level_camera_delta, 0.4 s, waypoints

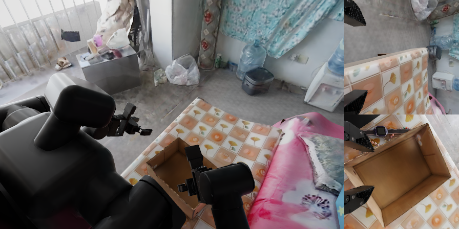R 76 771 375, -9 89 44, 97 -2 23, 44. L -139 855 772, 59 59 55, 69 -3 -72, 82. Camera 963, 0 70 71, 100 0 0

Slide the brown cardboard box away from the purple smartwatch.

R416541535463454484501
